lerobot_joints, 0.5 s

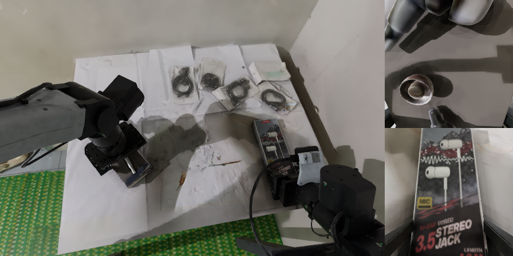R joints 11 40 0 -6 5 5, 212 -284 19, 70 5 -71, 6 -100 0, 69. L joints -33 112 71 -48 -2 -69, 290 128 16, 2 3 -100, 58 -81 -1, 76. Camera 113 -10 529, 43 -9 -90, -10 -99 5
{"right_j1.pos": 10.6, "right_j2.pos": 39.9, "right_j3.pos": 0.2, "right_j4.pos": -6.1, "right_j5.pos": 4.9, "right_j6.pos": 5.2, "right_grip.pos": 70, "left_j1.pos": -33.1, "left_j2.pos": 112.1, "left_j3.pos": 70.6, "left_j4.pos": -48.3, "left_j5.pos": -2.0, "left_j6.pos": -68.8, "left_grip.pos": 77}

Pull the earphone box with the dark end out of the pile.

{"right_j1.pos": 10.6, "right_j2.pos": 40.8, "right_j3.pos": 0.1, "right_j4.pos": -5.2, "right_j5.pos": 4.9, "right_j6.pos": 5.2, "right_grip.pos": 100, "left_j1.pos": -33.1, "left_j2.pos": 112.1, "left_j3.pos": 70.6, "left_j4.pos": -48.3, "left_j5.pos": -2.0, "left_j6.pos": -68.8, "left_grip.pos": 77}
